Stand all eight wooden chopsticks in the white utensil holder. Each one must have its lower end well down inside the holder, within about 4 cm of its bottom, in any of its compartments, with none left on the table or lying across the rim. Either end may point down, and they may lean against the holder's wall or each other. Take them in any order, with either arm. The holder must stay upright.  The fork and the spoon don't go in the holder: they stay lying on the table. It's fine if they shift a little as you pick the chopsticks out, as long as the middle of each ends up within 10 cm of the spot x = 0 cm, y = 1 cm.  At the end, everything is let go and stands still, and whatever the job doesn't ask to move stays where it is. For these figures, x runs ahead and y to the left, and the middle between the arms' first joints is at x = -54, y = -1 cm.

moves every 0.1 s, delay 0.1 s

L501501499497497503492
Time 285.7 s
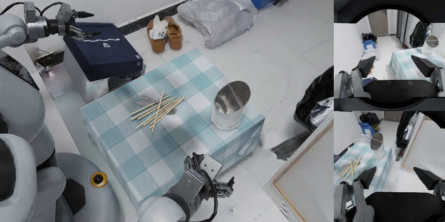C559 R536696325554560560575500433099e433649214 L440694464590525536537501407099e305666379

L502502499493495506492
L512500493488492509494
L519502490485488512500
L535503479483486514500
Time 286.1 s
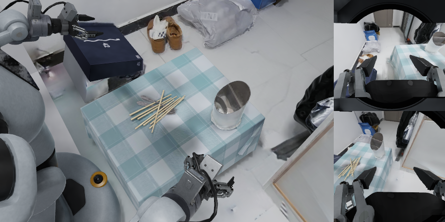C559 R536696325554560560575500433099e433649214 L442698463579546542550492414091e309669385

L545507473480485516500e534503605
L555515466478485519500e563503626
L558528462475482525500e606516614
L562539455472481530500e644529582
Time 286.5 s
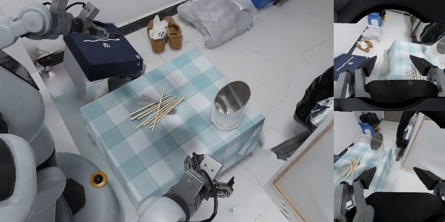C559 R536696325554560560575500433099e433649214 L459700456565563542567479429091e328674408

L567544450470481534500e653471628
L573546445469481535500e662422644
L561549455471480539500e662395623
L540552476475477541500e644403579
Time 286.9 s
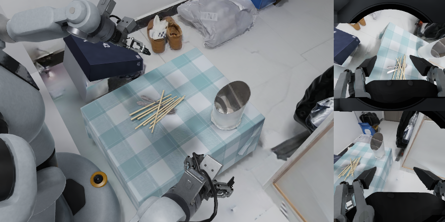C559 R536696325554560560575500433099e433649214 L485713434544588521580473447091e367669434

L530548494480475538500e626423538
L524533511488479527500e589452508
L519524512492486515500
L507519506494492509500
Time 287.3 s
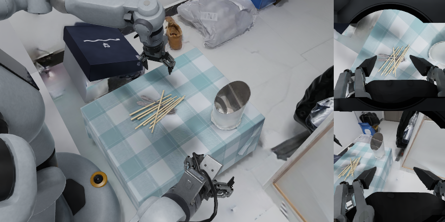C559 R536696325554560560575500433099e433649214 L495728429504600504596497472091e402650445

L504512502496495505500
L502504503498497502500e508490502
Le503489505
L500499504
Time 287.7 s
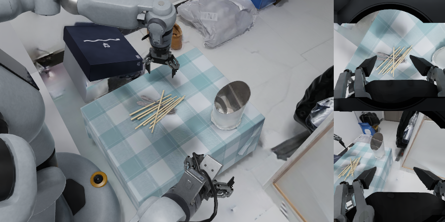C559 R536696325554560560575500433099e433649214 L496731429499600500597501476091e408648443

hold
hold
hold
L502507498499500500460
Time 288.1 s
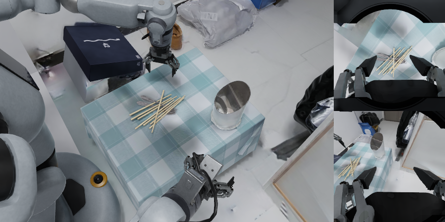C559 R536696325554560560575500433099e433649214 L496731429499600500597501476091e408648443

L503513495497500501460
L502526492495500502460
L501537492494499502460
L498542494496499502466
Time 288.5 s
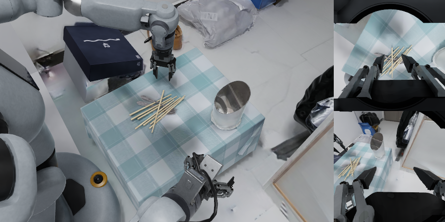C559 R536696325554560560575500433099e433649214 L498739427499600494597500476038e410650441

L497541495498499501479
L497535496499500501492
L497530497
L499520498
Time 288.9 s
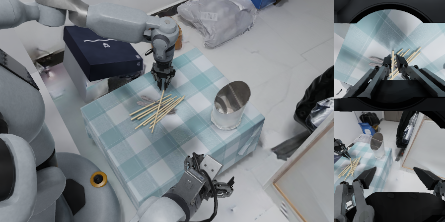C559 R536696325554560560575500433099e433649214 L498753426498600493597500477017e412655436

L498514498
L499507499
L499504498
L499502498499500500484
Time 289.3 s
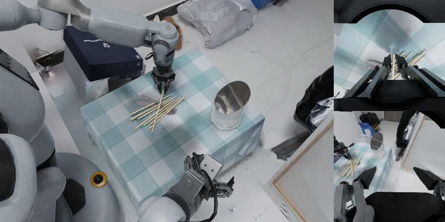C559 R536696325554560560575500433099e433649214 L497756426497600493597501477017e413656435

L499501498499500500484
L499501498500500500492
hold
hold
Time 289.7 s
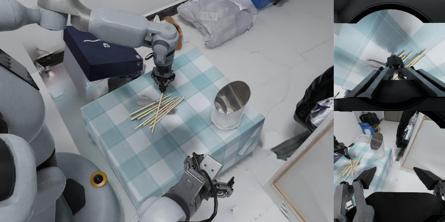C559 R536696325554560560575500433099e433649214 L497757425498600492597501477004e413656435

hold
hold
hold
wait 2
L500493500
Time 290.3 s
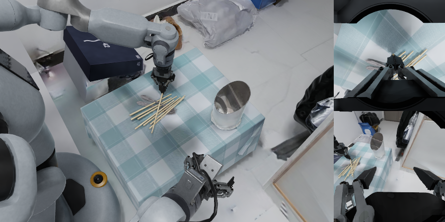C559 R536696325554560560575500433099e433649214 L497757425498600492597501477004e412656435

L501486500
L506471499502503498498
L512458498504505495498
L522444494509510488498
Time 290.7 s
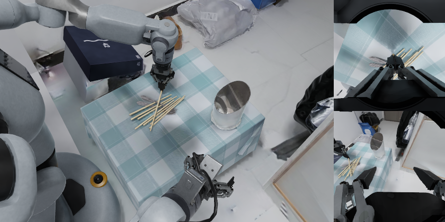C559 R536696325554560560575500433099e433649214 L498748425499600495597500475004e411653438

L528436491513515484498
L534433484514518482498
L537436483515517482498
L539440484515516483498
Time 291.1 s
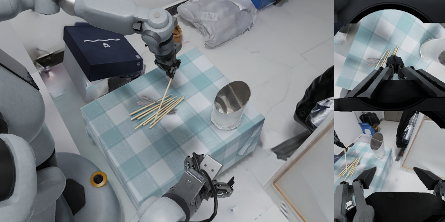C559 R536696325554560560575500433099e433649214 L511722423524596513587485454004e409645444

L540442483514516484498e512474507
L543444483514516484498e515473504
L545445484514516484498
L546448482514516484498
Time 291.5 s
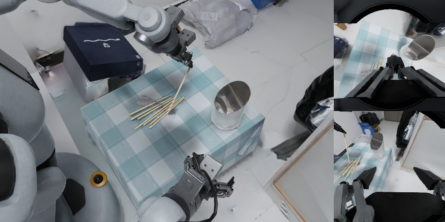C559 R536696325554560560575500433099e433649214 L528699417550583523570477432004e414637445

L546449483515515484498
L548452482515516484498
L550455482515516484498
L551459484516516483498
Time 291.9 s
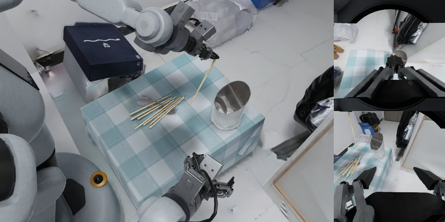C559 R536696325554560560575500433099e433649214 L549679409574562525546479414004e420631443

L553461484516516483498e515496490
L548469487515515484498e513501490
L544477488514514485498
L533489493512511488498
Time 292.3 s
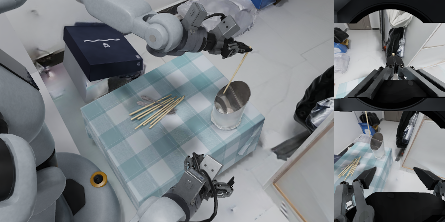C559 R536696325554560560575500433099e433649214 L569664401592536516520491402004e425629440

L526492495510508490498
L518495499506505493498
L511498499504503496498
L505499501502501499498
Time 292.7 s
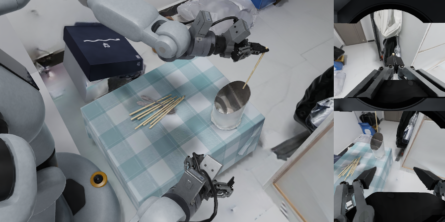C559 R536696325554560560575500433099e433649214 L577662400597524510511499401004e428629438

L502500499
L501498499
L501498499
L501498499
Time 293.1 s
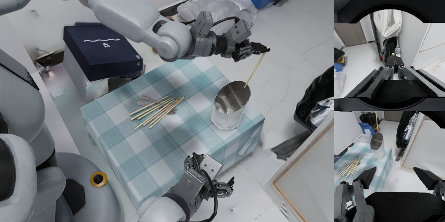C559 R536696325554560560575500433099e433649214 L577662400596524510511499401004e428629438

hold
hold
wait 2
L501506500
L503512500
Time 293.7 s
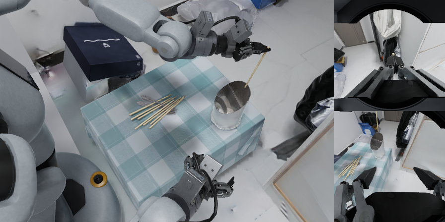C559 R536696325554560560575500433099e433649214 L578662399597524510511499401004e428629437

L501525501
L498535501
L496545501
L495547500e494532491
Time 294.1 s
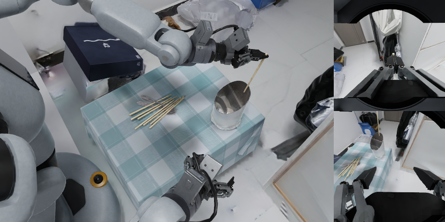C559 R536696325554560560575500433099e433649214 L578673399597523510510499401004e428635435

L494550500e493535489
L494551501
L495548501
L494549502
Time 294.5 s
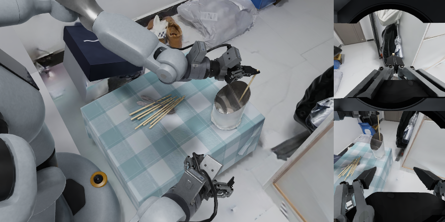C559 R536696325554560560575500433099e433649214 L576692399597523510510499401004e426646430

L494544502e494526487
L494537502e493524487
L496526502
L498518502
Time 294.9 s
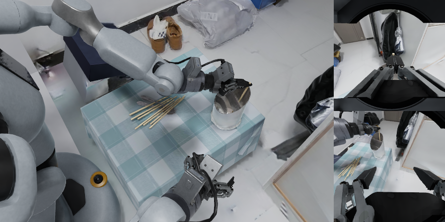C559 R536696325554560560575500433099e433649214 L574707399596524510510499401004e425653426

L499510501
L498508500
L498505499
L499503499
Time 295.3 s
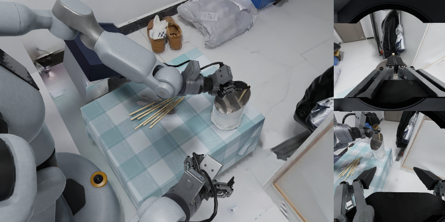C559 R536696325554560560575500433099e433649214 L574709399597524510511499401004e425655425

L499502499
L499502499
L499502499
L499502499
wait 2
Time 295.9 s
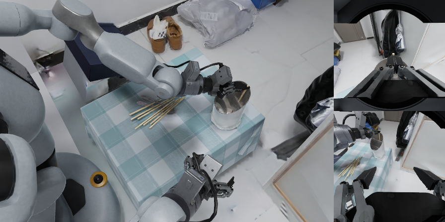C559 R536696325554560560575500433099e433649214 L574709399597524510511499401004e425655424

hold
hold
L500500500500500500514
L500500500500500500511
L500500500500500500508
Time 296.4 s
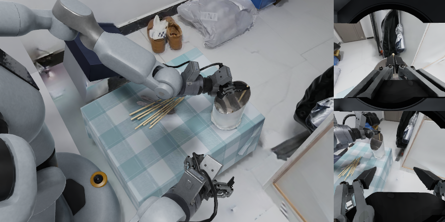C559 R536696325554560560575500433099e433649214 L574709399597524510511499401013e425655424

hold
hold
hold
hold
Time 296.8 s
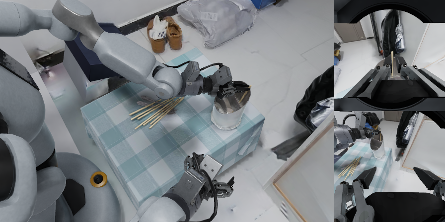C559 R536696325554560560575500433099e433649214 L574709399597524510511499401013e424655426

L491497499501501500500
L483493498502502500500
L471493496507509503500
L465492491512515505500
L461495492517520507540
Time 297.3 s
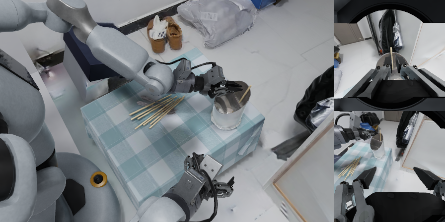C559 R536696325554560560575500433099e433649214 L563708399596527502500510401013e417650435

L460498487520524508540e474471535
L457501490521524509538e475470531
L456504491520523509519
L455506489521524509508
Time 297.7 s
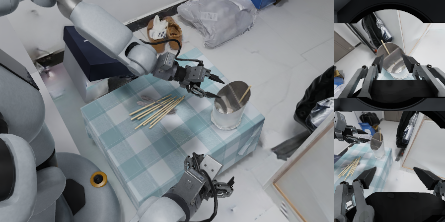C559 R536696325554560560575500433099e433649214 L545711395589542480464536414060e409638448

L454508490521524509500
L452511491521524509500
L451513492521523509500e489471511
L451515492521523509500e492475508
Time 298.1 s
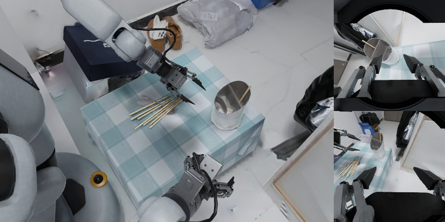C559 R536696325554560560575500433099e433649214 L525717392572561468433553448061e405623454

L451515491520524509500
L452516492520524509500
L453518493521523508500
L453519491521524509500
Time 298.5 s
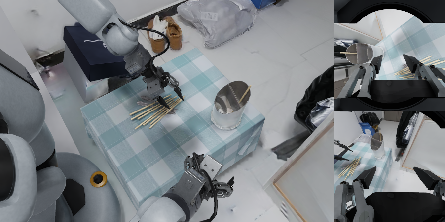C559 R536696325554560560575500433099e433649214 L505725390552579468415553491061e406612455

L454520491521524509500e517481492
L458520493521523509500e521485489
L458522492520523509500
L462521493521524509500
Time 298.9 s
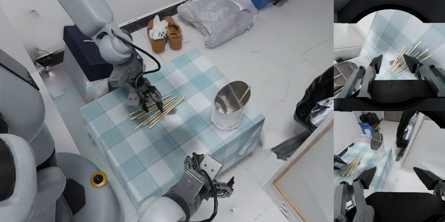C559 R536696325554560560575500433099e433649214 L486734387532593481414537536061e416605449

L464522495521523509500
L472519496519521508500
L476517498517519507500e525509480
L485513500513515505500e514516489
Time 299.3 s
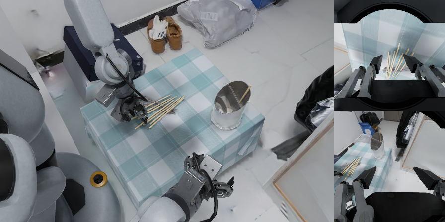C559 R536696325554560560575500433099e433649214 L474743387518598502429512569061e430602439

L487512496509511505500
L494507497506507503500
L497504499504504502500e498516502
L498502501502502501500e493516507
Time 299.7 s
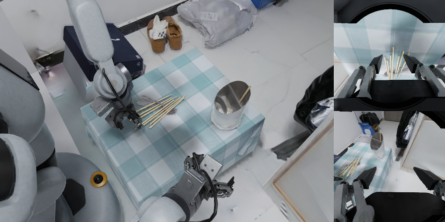C559 R536696325554560560575500433099e433649214 L470746386514599510438501578061e434606435

L499501498
L501499499
L502499500
L502499500
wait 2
L502504501500500500460
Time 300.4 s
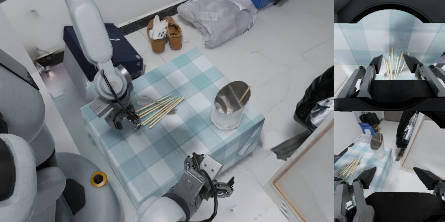C559 R536696325554560560575500433099e433649214 L470746386513599510438501578061e432610437

L503509502500500500460
L503518503500500500469e493526505
L502525504501501500487e490535506
L501524503
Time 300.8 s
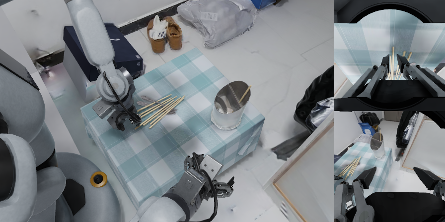C559 R536696325554560560575500433099e433649214 L471753387514598510438501579021e431616438

L502520502
L503513502e492519503
L499509501e489519506
L499505499
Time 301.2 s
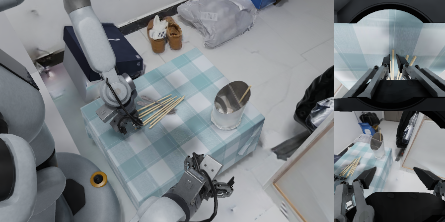C559 R536696325554560560575500433099e433649214 L472758388514598510438501579020e429624438

L500503499
L500502501
Le495506503
L499501500500500500481e495506503
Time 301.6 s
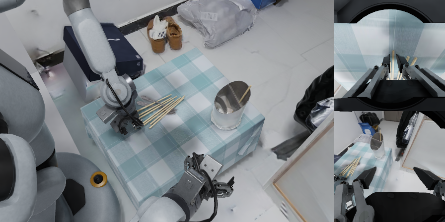C559 R536696325554560560575500433099e433649214 L472759388514598510438501579020e427626439

L499501500499499500481
L500500500500500500489
hold
hold
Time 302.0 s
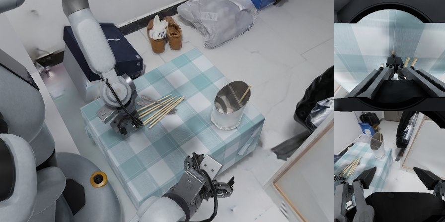C559 R536696325554560560575500433099e433649214 L472759388514599510438501578003e427627439

hold
hold
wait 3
L500493500
L501486500499499500498
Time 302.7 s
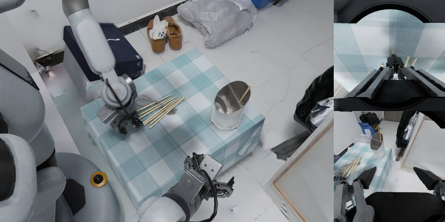C559 R536696325554560560575500433099e433649214 L472759388514599510438501578003e425626441

L507470500496497499498
L513458501493494499498e477487520
L525445502484486497498e461488529
L533439500476480496498
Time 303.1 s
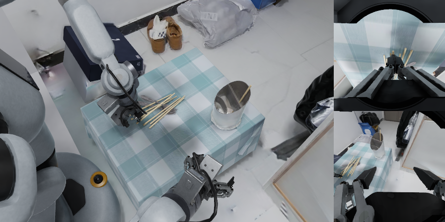C559 R536696325554560560575500433099e433649214 L476743387513599498430511570003e418622447

L543438505475478495498
L547440505475478495498
L550444508476478495498e474506510
L553445509477478495498e481511506
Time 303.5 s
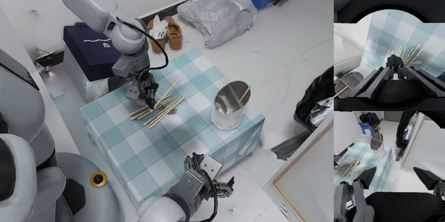C559 R536696325554560560575500433099e433649214 L494718387524592468414535536003e404620455

L553449508477479496498
L553451509478480497498
L556452510478479496498
L558454510478479496498
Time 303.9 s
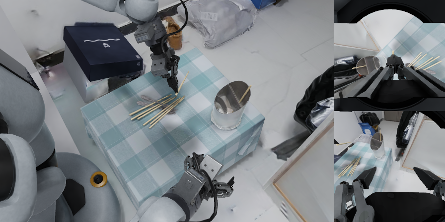C559 R536696325554560560575500433099e433649214 L515697389540576449410544495003e402625455

L558457509477479497498e509522491
L559457510477479497498e512525489
L560459510475478496498
L561461511475477496498
